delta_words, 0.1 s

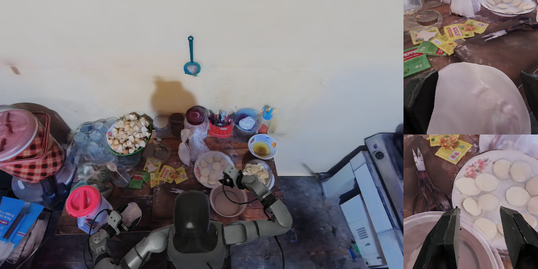R 105 1051 449, -67 62 41, 53 1 85, 37. L -305 1074 290, 60 30 74, 78 -1 -62, 79. Camera 1190, 0 83 55, 100 -1 0

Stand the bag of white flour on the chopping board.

R right 0 tipaway 0 close 1 L left 9 up 7 near 15 tipaway 1 ccw 6 open 1
